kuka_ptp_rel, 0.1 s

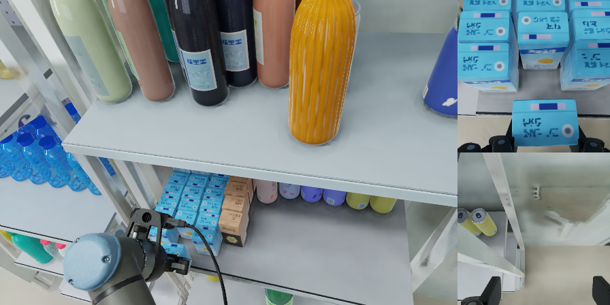R joints -74 -54 -112 -77 83 14, 377 -347 418, 48 -2 -88, -1 -100 2, 88. L joints -44 -47 -163 -43 75 43, 302 292 70, 40 0 -92, 0 -100 0, 50. Camera 72 10 757, 61 26 -75, 25 -96 -12

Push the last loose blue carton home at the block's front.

L: PTP_REL {A1 -0.51, A2 -1.31, A3 0.07, A4 1.37, A5 0.20, A6 -0.49}
L: GRIP(10.1)
